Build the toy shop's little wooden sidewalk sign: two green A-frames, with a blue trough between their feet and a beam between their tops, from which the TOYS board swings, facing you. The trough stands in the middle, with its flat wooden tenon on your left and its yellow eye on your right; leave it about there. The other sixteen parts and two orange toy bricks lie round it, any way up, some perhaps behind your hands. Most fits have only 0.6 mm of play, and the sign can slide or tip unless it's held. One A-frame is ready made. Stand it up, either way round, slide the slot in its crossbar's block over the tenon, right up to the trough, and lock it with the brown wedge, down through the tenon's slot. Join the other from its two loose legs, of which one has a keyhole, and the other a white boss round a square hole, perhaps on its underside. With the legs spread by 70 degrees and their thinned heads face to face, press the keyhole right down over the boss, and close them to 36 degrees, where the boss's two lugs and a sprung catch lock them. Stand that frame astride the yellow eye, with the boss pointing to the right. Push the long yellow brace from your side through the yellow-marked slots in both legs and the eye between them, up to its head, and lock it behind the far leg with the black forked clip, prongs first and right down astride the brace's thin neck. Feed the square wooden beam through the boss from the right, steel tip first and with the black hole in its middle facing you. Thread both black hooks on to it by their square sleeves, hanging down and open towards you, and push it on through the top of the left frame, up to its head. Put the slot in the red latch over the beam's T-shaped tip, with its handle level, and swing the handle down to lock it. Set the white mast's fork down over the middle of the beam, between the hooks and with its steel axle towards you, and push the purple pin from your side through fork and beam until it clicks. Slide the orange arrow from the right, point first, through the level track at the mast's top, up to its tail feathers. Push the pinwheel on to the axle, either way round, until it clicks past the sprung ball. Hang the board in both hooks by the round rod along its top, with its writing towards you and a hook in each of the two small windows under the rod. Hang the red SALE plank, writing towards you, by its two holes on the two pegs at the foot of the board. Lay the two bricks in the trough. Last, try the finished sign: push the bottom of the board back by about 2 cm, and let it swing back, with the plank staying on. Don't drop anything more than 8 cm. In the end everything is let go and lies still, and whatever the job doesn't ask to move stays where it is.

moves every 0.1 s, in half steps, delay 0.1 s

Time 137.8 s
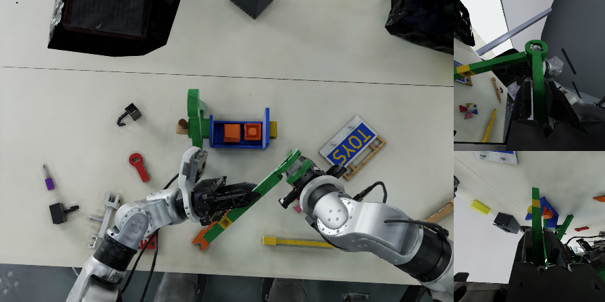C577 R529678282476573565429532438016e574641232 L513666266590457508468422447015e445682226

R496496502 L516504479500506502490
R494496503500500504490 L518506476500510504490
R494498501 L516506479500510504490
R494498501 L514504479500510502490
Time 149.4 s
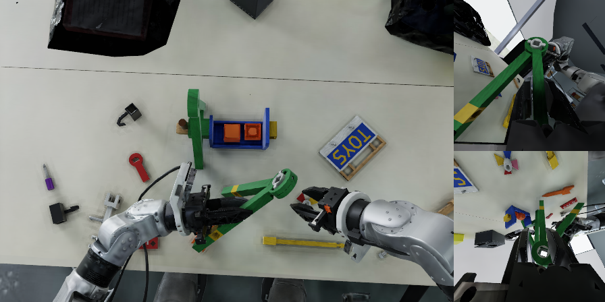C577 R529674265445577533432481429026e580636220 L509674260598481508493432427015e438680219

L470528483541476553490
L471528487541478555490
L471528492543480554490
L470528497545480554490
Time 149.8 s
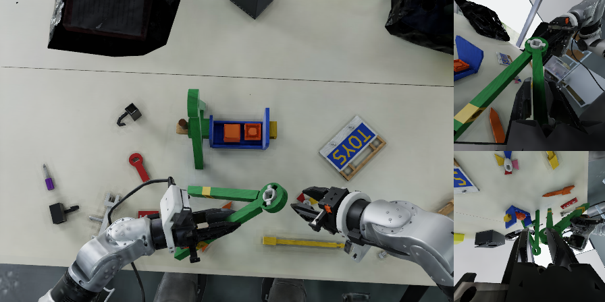C577 R529674265445577533432481429026e580636219 L504680257598510519522452415015e430674212

L468526505545482552490
L467526511547482552490
L462522523549482552490
L458522530549482552490
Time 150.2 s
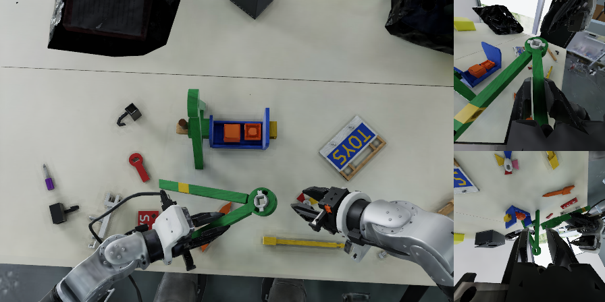C577 R529674265445577533432481429026e580636219 L499684257588532534540485410015e426668208

L455514538551482552490
L454512542551482550490
L452502548552484548490
L452496552554484547490e485468513
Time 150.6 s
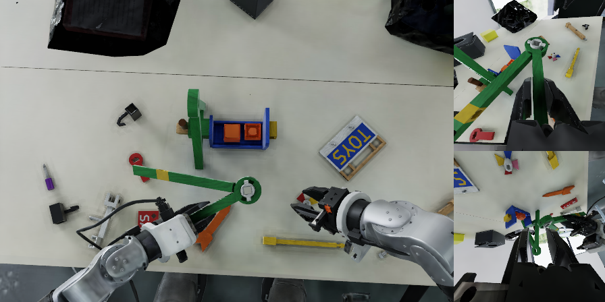C577 R529674265445577533432481429026e580636219 L492685263573543553547524415015e424664208

L453484554556486545490e485464517
L454474552558488543490
L460462550560488539490
L464452549562490539490
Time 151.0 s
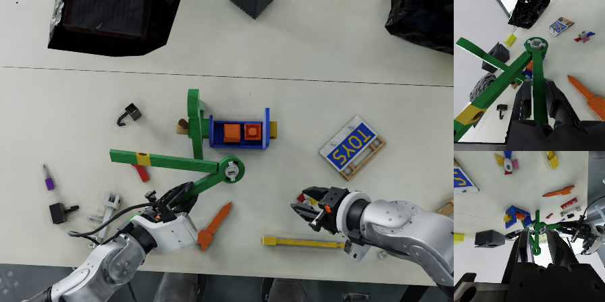C577 R529674265445577533432481429026e580636219 L485682272558539571542561432015e422659211

L470442543563494537490
L473434536565496536490
L484424527569500532490
L494416521571504528490
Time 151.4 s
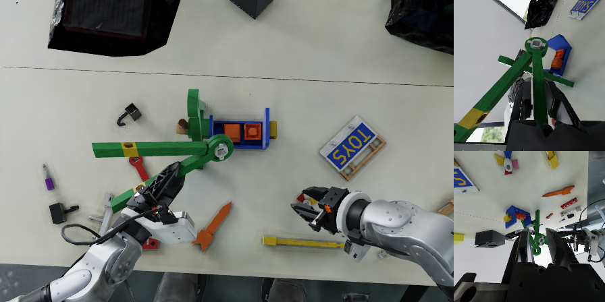C577 R529674265445577533432481429026e580636219 L481672279550522584528587460015e421655214

L501414510571506526490
L506412503570508524490
R486494497483506516506 L504418500570506522490
R473490492469512531506 L502422498572506522490
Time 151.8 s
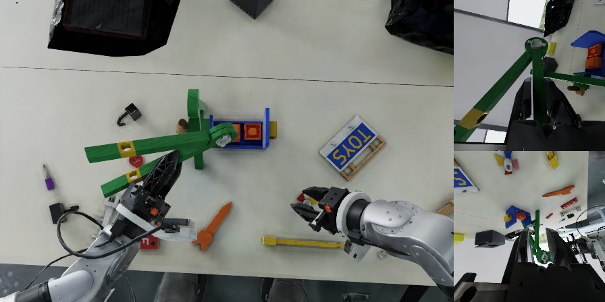C577 R529674265444576532432480429027e580637220 L482657280552494585515599497015e420652215

R461484491456516546500 L496432496572504522490
R459480492452516548500 L496438496572502522490
R453472496450516551500 L492454497572500524490e504520502
R451468496450514553500 L488464497572498524490e506528503
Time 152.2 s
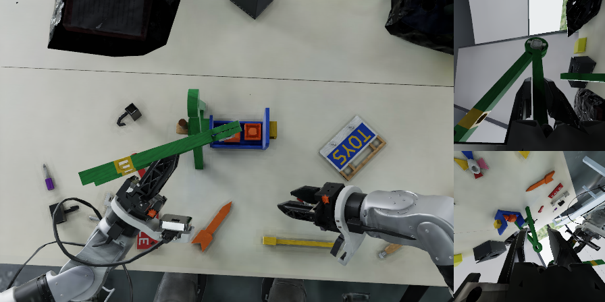C577 R523671264429567521435449444031e579639223 L482644279557466575506593537015e420651217

R450464498450512553500 L486488501571496528490
R450462500450512553500 L490502501569496532490
R450460502448512551500 L498536504565498536490
R450456506448510551500 L506558503562500541490
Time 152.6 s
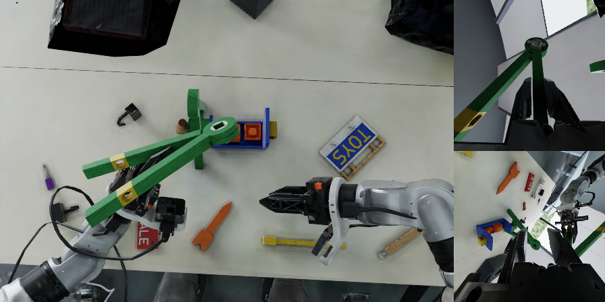C577 R514666263413549510451419468031e577641227 L481641279562446557495570571015e422658219

R448456507446508549500 L524590504554506547490
R449458509444508547500 L536612499549512554490
R450462506442506543500 L526586500530508542490
R452464506439504541500 L508550499514502525490
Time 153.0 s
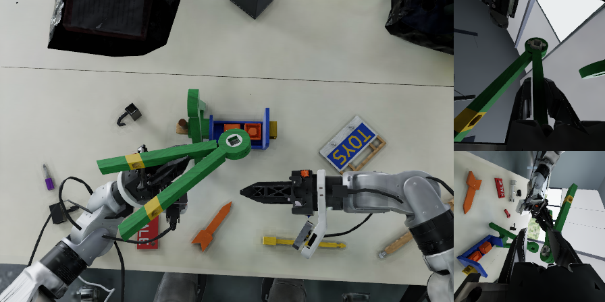C577 R505660264403526503474403499031e575645232 L486653278577447536487542590015e427665224

R456470504443500535500e478528524 L496516500505500510490
R460476503444498531500e478528522 L494506503
R472480502460498522500 L494504505
R484484501475498514500 L494502503
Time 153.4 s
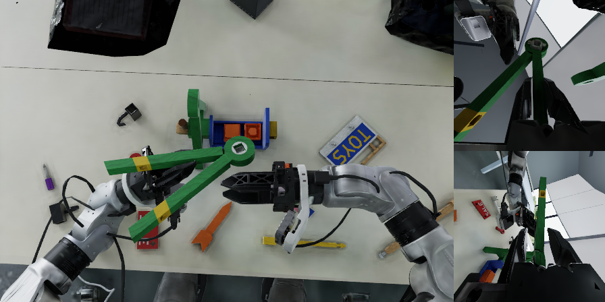C577 R497656264400508499492405531031e571649235 L487657278580450533486538591015e428666225

R492490499489498507500 L494500503
R494490499494498505500 L496498502
R498492498 L496500502
R498490498
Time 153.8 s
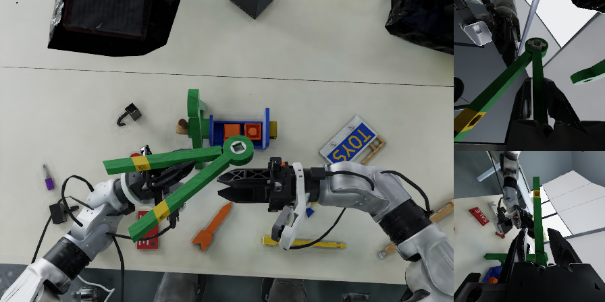C577 R496656265400505499495408538031e570650236 L487657278580451533485537592015e428666225

R496490496
R498492496
R498494496
R498496498
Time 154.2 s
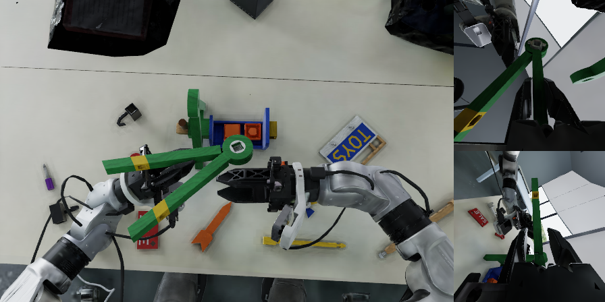C577 R496655265400504499496408539031e570650236 L487657278581451533485537592015e428666225

hold
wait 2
R484500501502502496500
R468498503505506492500
R458500504505506492500
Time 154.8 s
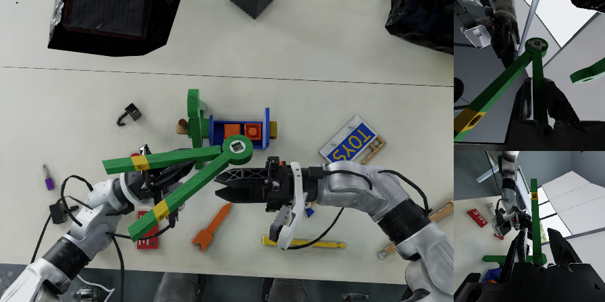C577 R494654265400505499495408538031e570649237 L487657278581451533485537592015e428666225

R462504503503504494500
R468506503
R482504504
R486502503
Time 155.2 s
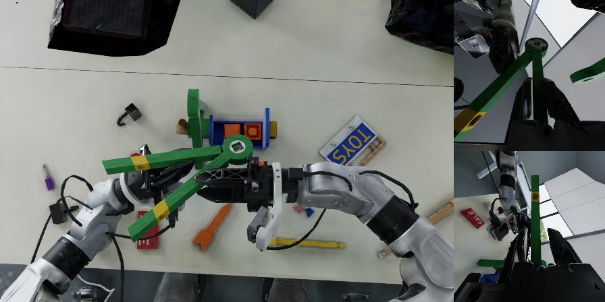C577 R488654265400508501493407537031e568649239 L487657278581451533485537592015e428666225

R486502503
R482502502
R482502502
R482502502
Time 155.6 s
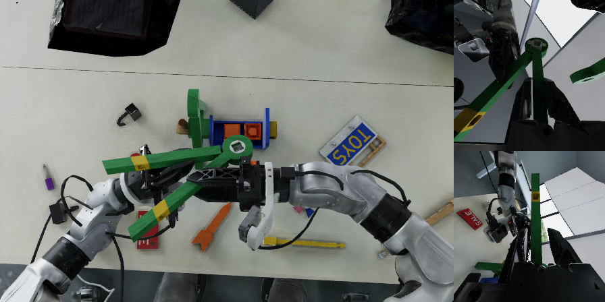C577 R485654265400508501493407537031e567649240 L487657278581451533485537592015e428666225

R486502501
R492502501
hold
hold
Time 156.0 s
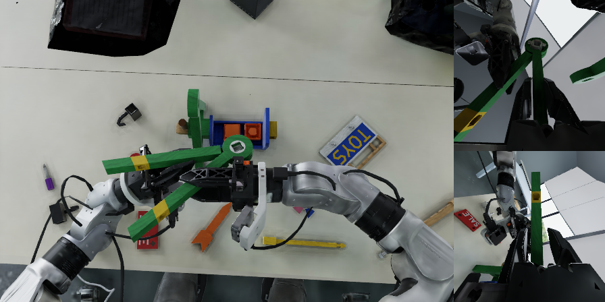C577 R483655265400508501493408537031e566649241 L487657278581451533485537592015e428666225

hold
R498500500502500500468
R498500500502500500468
R500500500500500500482
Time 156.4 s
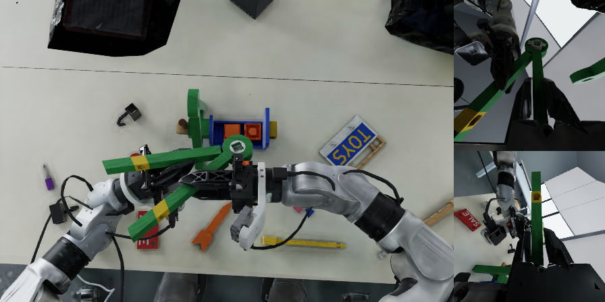C577 R483655265400508501493407537017e566649241 L487657278581451533485537592015e428666225

R500498500500500500485
R500498500500500500485
R500498500500500500485
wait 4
L500502500500500500514
L500502500500500500512
L500502500500500500510
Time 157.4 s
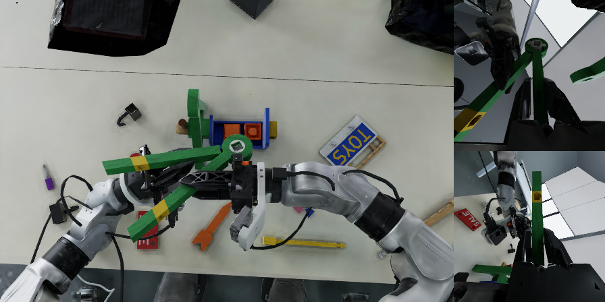C577 R483655265400508501493407537016e566649241 L487657278581451533485537592021e428666225

hold
hold
hold
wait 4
L491522489
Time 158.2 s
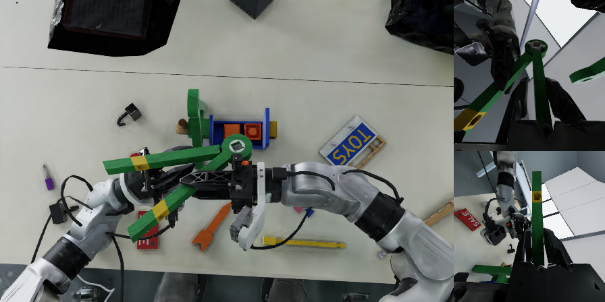C577 R483655265400508501493407537016e565649241 L487657279581451533485537592025e428667224

L482544479
L484556483488496503500
L493554493478494506500
R543478492517496484490 L513550507461490509500
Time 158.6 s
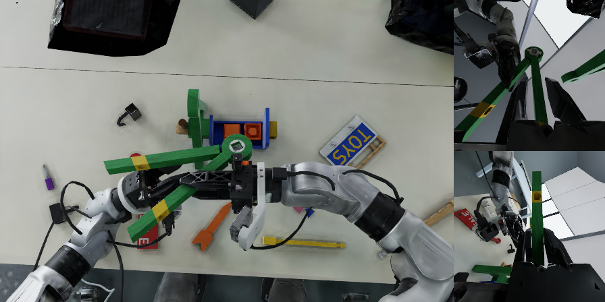C577 R483655265400508501493407537016e566648240 L484664276580453537483541590025e428668222

R585454485533492467490 L527546516447488511500
R605446479546492454490 L538550519437488512500
R594454470544490452490 L542556520433488512500
R583482483542496448490 L544566522433488516500
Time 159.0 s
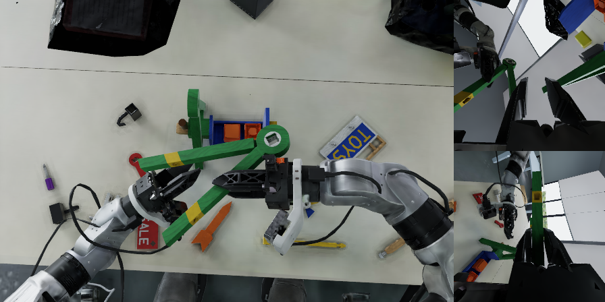C577 R497648264404528503472405517016e572639235 L488673279579472554473564572025e427667221

R578500499539500446490 L546568524433490520500
R570522524535506445490e505484488 L544576524436490530500
R572536546535512441490e498492500 L546578522441494535500
R575536560531518439490 L543576514448498545500
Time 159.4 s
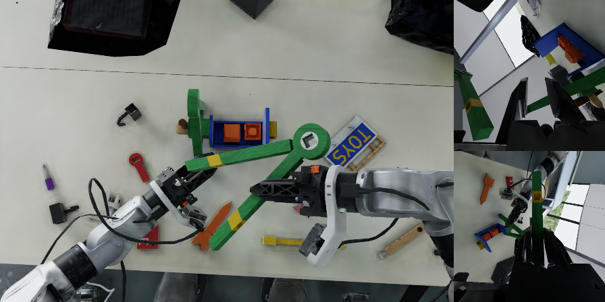C577 R511648264418556512443418494016e575632229 L496684285576506565458580543025e429666226

R582534567531522437490 L539574511450502551500
R584536567525528438490 L532566501457506558500
R588540567521530438490 L530558493461510560500
R573562572513532437490 L515538489475508540500
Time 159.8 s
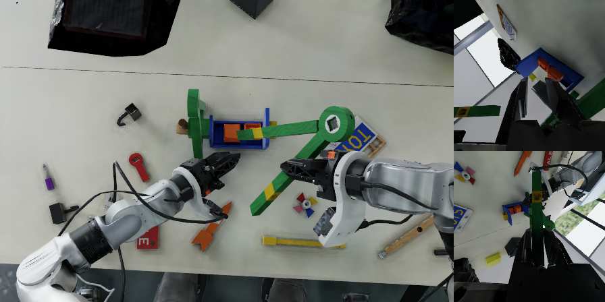C577 R523654274445577532417445489016e574630231 L504694288569544557435572524025e433665236

R555580579506532435490 L503524490486504519500
R523600584504528435490 L495512494495500507500
R506606586507524437490
R492600569509516447490
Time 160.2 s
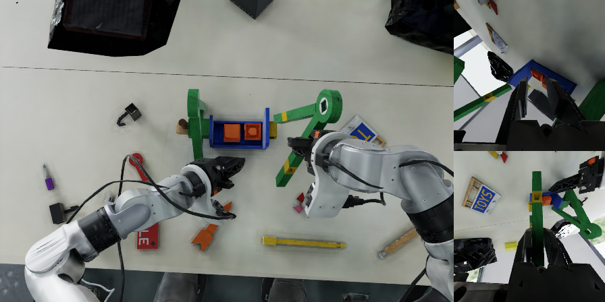C577 R528667286480589540402479498016e568632238 L505699287564557552426565520025e436664240

R491592555512514457490
R503572530512510473490e474544522
R509558511509508485490 L502496502
R514530505507506493490 L502496502
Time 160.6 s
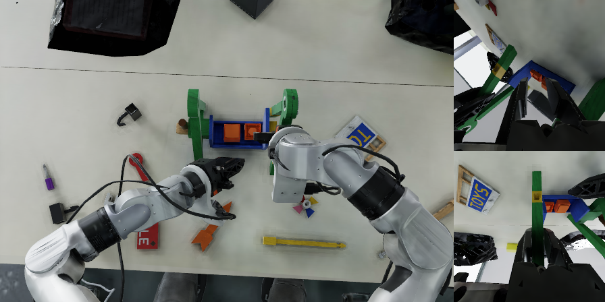C577 R525684292500590543400499502016e559638246 L505699287564557551426564520025e436664240

R504510504508502495490
R505500508508502495490
R505500506506502495490
R507498507
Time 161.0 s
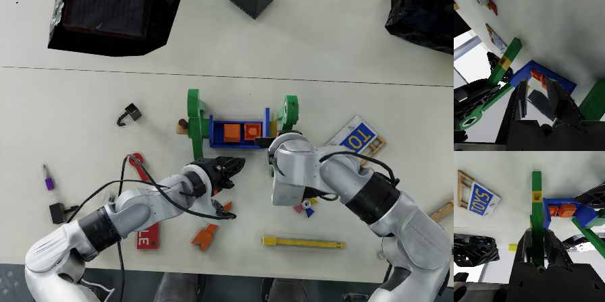C577 R525687292501589545400500503016e560641246 L505699287564557551426564520025e436664240

R507498505
R507498505
R507498505
R507498505
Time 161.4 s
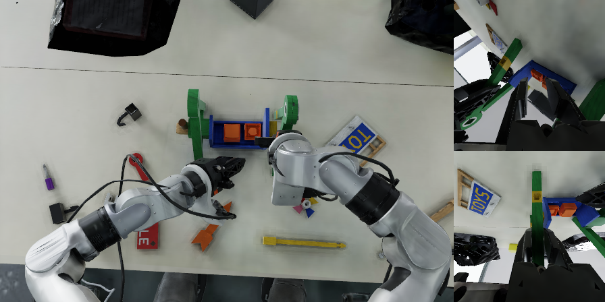C577 R525687292502589546400501503016e560641246 L505699287564557551426564520025e436664240

R504498504
hold
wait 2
R490502503502500502490
R484506503504500504490
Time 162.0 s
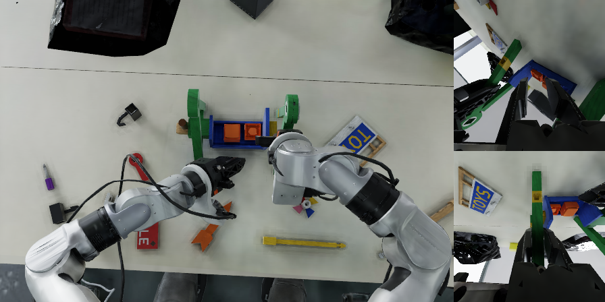C577 R526687292503589546400502503016e560641246 L505698287564557551426564520025e436664240

R482506504504500504490
R484506501
R480504500
R484504499
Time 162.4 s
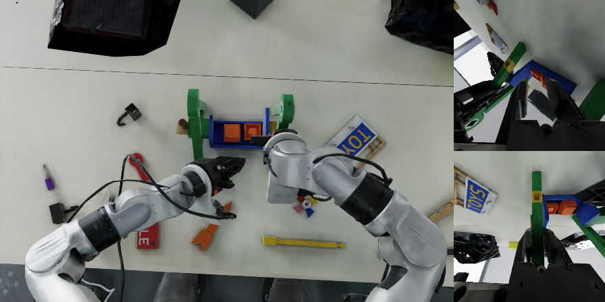C577 R523687293502587548400500504016e559642246 L505698287564557551426564520025e436664240

R490510499
R496514496
R498512496
R498508498
